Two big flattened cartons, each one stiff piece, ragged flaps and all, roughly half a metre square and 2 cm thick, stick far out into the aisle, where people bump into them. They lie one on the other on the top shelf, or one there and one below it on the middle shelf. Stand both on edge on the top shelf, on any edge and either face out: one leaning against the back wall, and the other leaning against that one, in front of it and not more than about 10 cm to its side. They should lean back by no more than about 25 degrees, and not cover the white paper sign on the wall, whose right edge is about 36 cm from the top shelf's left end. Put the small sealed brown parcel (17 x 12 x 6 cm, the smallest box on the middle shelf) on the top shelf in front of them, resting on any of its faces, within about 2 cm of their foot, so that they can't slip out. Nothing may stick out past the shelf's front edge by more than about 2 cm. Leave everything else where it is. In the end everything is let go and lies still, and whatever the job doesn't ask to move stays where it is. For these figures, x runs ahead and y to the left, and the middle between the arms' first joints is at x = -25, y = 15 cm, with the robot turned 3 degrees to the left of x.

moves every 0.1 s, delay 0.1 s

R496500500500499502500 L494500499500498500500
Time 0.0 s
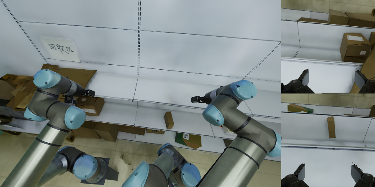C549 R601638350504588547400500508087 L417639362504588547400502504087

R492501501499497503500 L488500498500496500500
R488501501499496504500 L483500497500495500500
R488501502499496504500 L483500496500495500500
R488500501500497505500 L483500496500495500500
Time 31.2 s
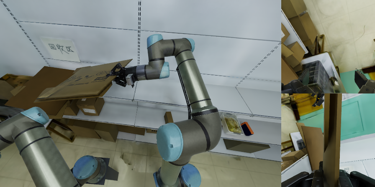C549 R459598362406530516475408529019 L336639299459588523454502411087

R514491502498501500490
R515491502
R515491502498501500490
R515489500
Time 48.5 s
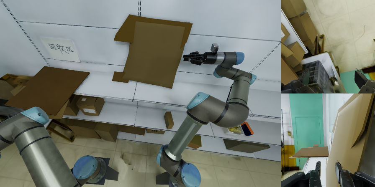C549 R575592407402511516516502599031 L336639299459588523454502411087

R485501490504499495500
R485501490504500494500
R485501489504500494500
R485501489504500494500
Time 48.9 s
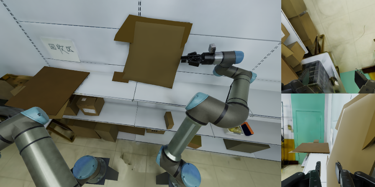C549 R571593404403516516516497599031 L336639299459588523454502411087

R489500493503500497500
R489500494503499497500
R487501494503499497500
R483502493504499495500
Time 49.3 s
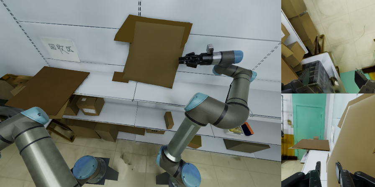C549 R567594401403520516515493599031 L336639299459588523454502411087

R483502493504499495500
R483501494504499496500
R483501493504499496500
R483501493504499496500
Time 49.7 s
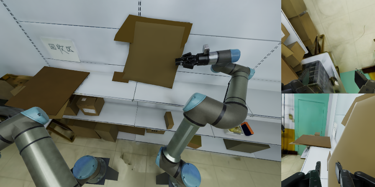C549 R561595400404525516513488598031 L336639299459588523454502411087

R485501494503500496500
R485501495503499496500
R484501495504499496500
R483502494504499496500
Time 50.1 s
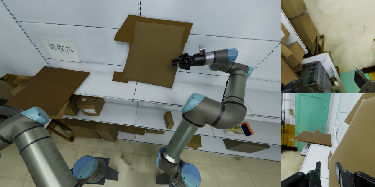C549 R556596398406529516512484598031 L336639299459588523454502411087

R484503494504499497500
R483502494504499497500
R483502495504499497500
R483502495504499496500
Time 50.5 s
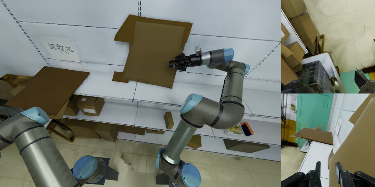C549 R550598397407532516510480597031 L336639299459588523454502411087

R485501495504499497500
R484501495504499497500
R484501495503499497500
R483501495504499497500
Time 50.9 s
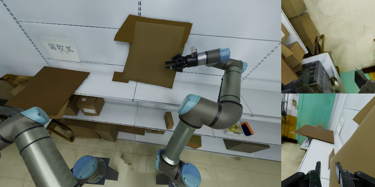C549 R545599395408535516508476597031 L336639299459588523454502411087

R484502495504498497500
R483503495504498497500
R483502495504498497500
R483503496504499497500
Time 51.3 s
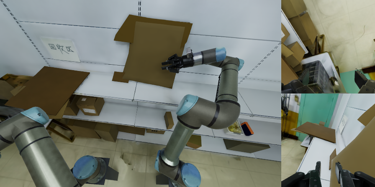C549 R539601394409538516505471596031 L336639299459588523454502411087

R485502496504499497500
R484501495504499497529
R485501495504498498529
R484502495504498498528
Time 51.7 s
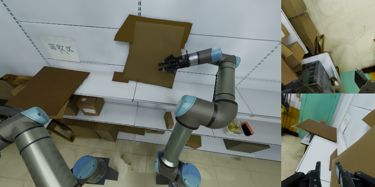C549 R533602393410540516502467595038 L336639299459588523454502411087

R484502495504498498515
R483502495504499497500
R483501495504499497500
R483501495504499497500
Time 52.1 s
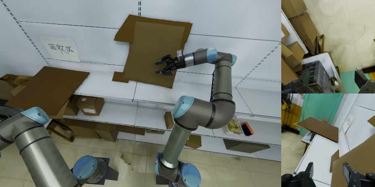C549 R528604392411542516499464593060 L336639299459588523454502411087

R485501496503498498500
R485502496503498498500
R485502496504498498500
R484504497504498498500
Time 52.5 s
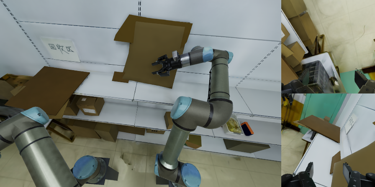C549 R522605391412544516496460592060 L336639299459588523454502411087

R483504496504498498500
R483503496503498498500
R484504497503499498500
R484503497504499498500
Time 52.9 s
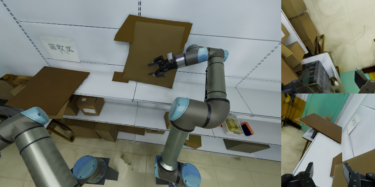C549 R517606390413546516493457590060 L336639299459588523454502411087

R485504497503499499500
R485503496503498499500
R485502496503498499500
R484502497504497498500
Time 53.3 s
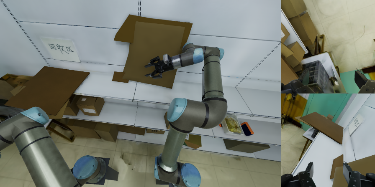C549 R512608390413547516492455589060 L336639299459588523454502411087

R484503498504498498500
R484504498503498499500
R484505498503498499500
R483504497503498499500
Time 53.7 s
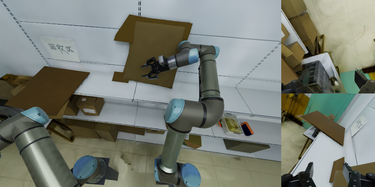C549 R506610389414548515488451586060 L336639299459588523454502411087

R485504498503498499500
R485504498502498499500
R485504498503498499500
R484505498503498499500
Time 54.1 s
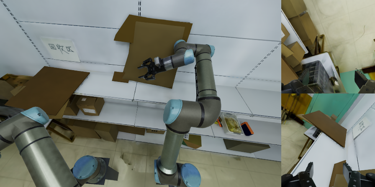C549 R500611388414549514485449584060 L336639299459588523454502411087

R484505498503498499500
R484504498503498499500
R484504498503498499500
R484504498503498500500
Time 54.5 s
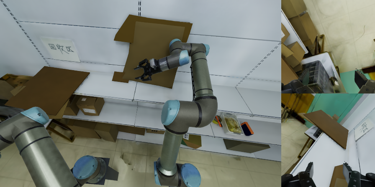C549 R495613388414549514483446582060 L336639299459588523454502411087

R485504498503498500500
R485505499503498500500
R485504499503498499500
R484505498502498499500
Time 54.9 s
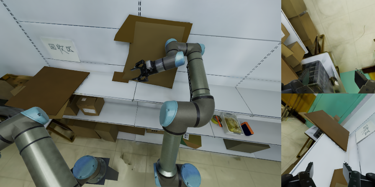C549 R490615388414549514481444580060 L336639299459588523454502411087

R484505498503498499500
R484505498503498500500
R484505499503498500500
R484505499502498500500
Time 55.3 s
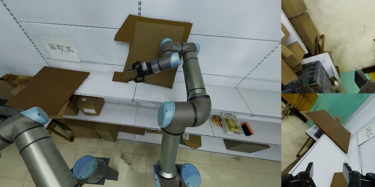C549 R484617387414550513478441578060 L336639299459588523454502411087

R486504499502498499500
R486504498503498499500
R485504498503498500500
R484505498503498500500
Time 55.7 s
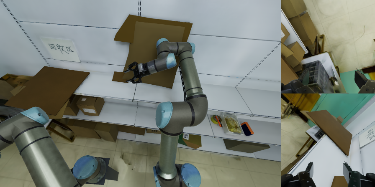C549 R478619387414550513476439575060 L336639299459588523454502411087

R484505498503498500500
R484505498503498500500
R484505498503498500500
R484505499503499500500
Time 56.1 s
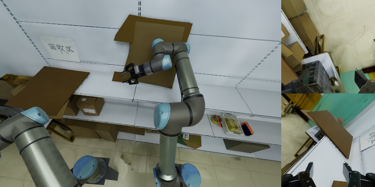C549 R473621386414550512474437573060 L336639299459588523454502411087

R485504499503499500500
R485505498503499500500
R485505497503498500500
R484505498503498500500
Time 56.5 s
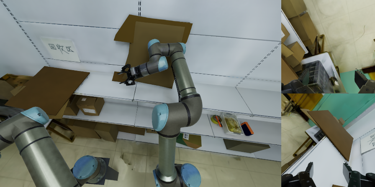C549 R467623386414549513473434570060 L336639299459588523454502411087

R484505498503498501500
R484505499503498501500
R485505498503498500500
R484504497503498500500
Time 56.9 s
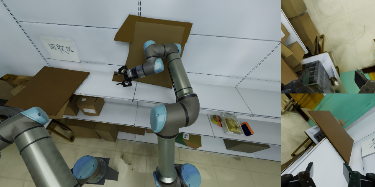C549 R462625386413549512472432568060 L336639299459588523454502411087

R486505498
R485505498503499501500
R485505498503499501500
R484505498504498501500
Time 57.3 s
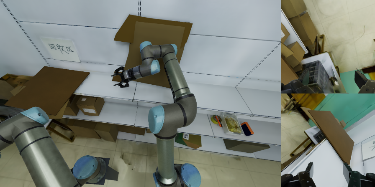C549 R456627385413548512470430565060 L336639299459588523454502411087

R485503497503498500500
R485505498503499500500
R484505498503499501500
R484506498503499501500
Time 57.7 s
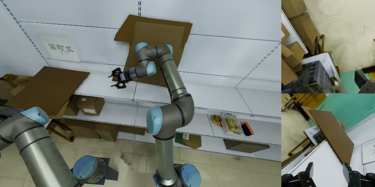C549 R451629385413547513470427561060 L336639299459588523454502411087

R486502497503498501500
R486504497503499500500
R485505498503499501500
R484506497503499501500
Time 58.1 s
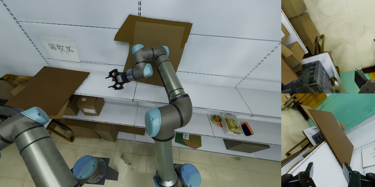C549 R446631385412546513469425558060 L336639299459588523454502411087

R484504497503498501500
R484505497504498501500
R484505498504499501500
R485506497503499501500
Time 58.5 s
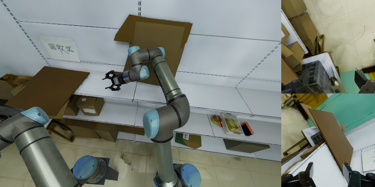C549 R440634384412545513469422555060 L336639299459588523454502411087

R486502497503499501500
R486503497503499501500
R485505498504499501500
R485506497503499501500
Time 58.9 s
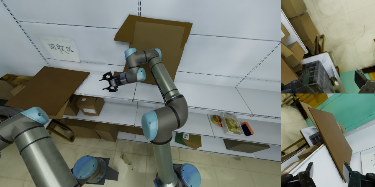C549 R435635383411543514469420552060 L336639299459588523454502411087

R484506497503499502500
R484506497503499502500
R484506497504499501500
R485504497504499501500
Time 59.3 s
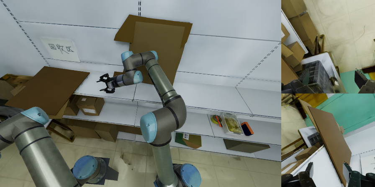C549 R429638383410541515470417548060 L336639299459588523454502411087

R486505498503499501500
R486505497503499502500
R485506497503499502500
R485506497504499502500
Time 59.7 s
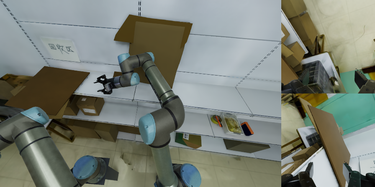C549 R424640382409539515471415544060 L336639299459588523454502411087

R485503497504499502500
R485505497504499501500
R484505496503499501500
R484506497503499501500
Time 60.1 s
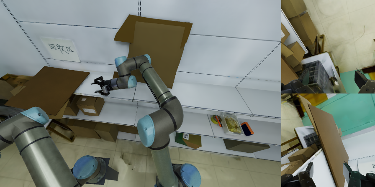C549 R419642381408537516472413540060 L336639299459588523454502411087

R486505497503499502500
R486505497504500502500
R486506497504500502500
R485503496504500502500
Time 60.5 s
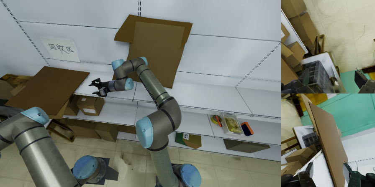C549 R414645381408535517473411536060 L336639299459588523454502411087

R485503496504499503500
R485505496504499503500
R485506497504499502500
R485505497504499502500
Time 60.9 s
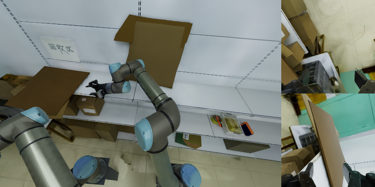C549 R408647380407531518476408532060 L336639299459588523454502411087

R486505497503499502500
R486505497503500502500
R486506497503500502500
R484507497504500503500
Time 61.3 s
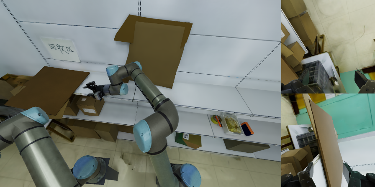C549 R403649379406528519478407528060 L336639299459588523454502411087

R485507497504499503500
R485507497504499503500
R485507497504500502500
R485507497504500503500
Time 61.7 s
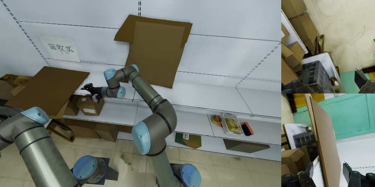C549 R398651379405524519480405523060 L336639299459588523454502411087

R486506497503500502500
R486507497503499503500
R486507497503500503500
R485507497504500504500
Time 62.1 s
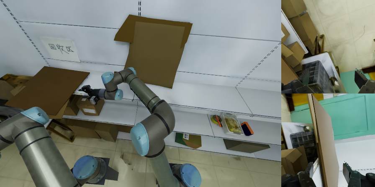C549 R393654378404520520484403519060 L336639299459588523454502411087

R485507497504500503500
R485507497504499503500
R485508498504499503500
R486508498504499503500
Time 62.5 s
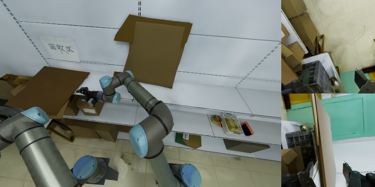C549 R387656377403515521487402514060 L336639299459588523454502411087

R486507497504500503500
R488507498503500503500
R489506498503500503500
R491506499503499503500
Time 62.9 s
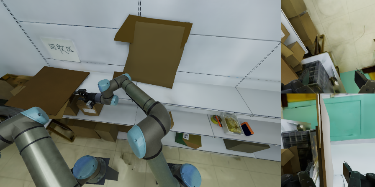C549 R383659377403511521491401509060 L336639299459588523454502411087

R491505499503499503500
R492505499502500502500
R492505499502500502500
R494504499
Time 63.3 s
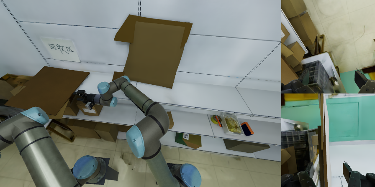C549 R380661377403507521494400506060 L336639299459588523454502411087

R494504499502499502500
R495503498
R495502499502499502500
R495502499
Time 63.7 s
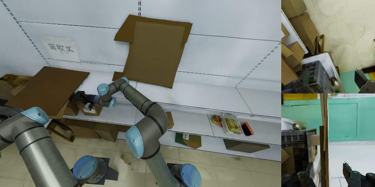C549 R378662377402505521496400504060 L336639299459588523454502411087

R495502499
R496502499501500501500
R497501499
R497501499
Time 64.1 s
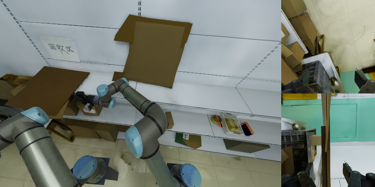C549 R377664377402504521497400503060 L336639299459588523454502411087

R497500499
R497501500501500501500
R497500500
R497501499
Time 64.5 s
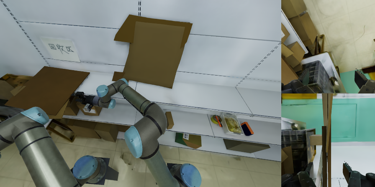C549 R376664377402503521498400502060 L336639299459588523454502411087

R497501499501500501500
R497500499
R497501499
R497501499500499501500
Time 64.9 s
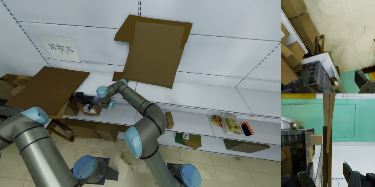C549 R375665377402501521499400501060 L336639299459588523454502411087

R497500499
R497499500
R499499500
hold
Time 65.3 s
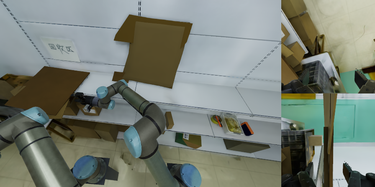C549 R374665377402501520500400501060 L336639299459588523454502411087

hold
R500498500
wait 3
R494498501
R488498502
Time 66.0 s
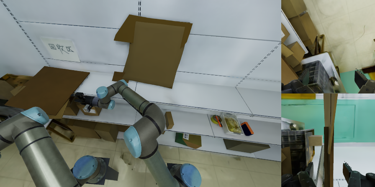C549 R374665377402501520500400501060 L336639299459588523454502411087

R483500503
R483504503
R483503503
R483503503
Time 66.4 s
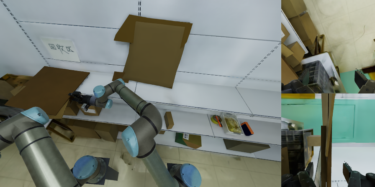C549 R369664378402500520500400500060 L336639299459588523454502411087

R484503503
R485504502
R486504502
R487504502
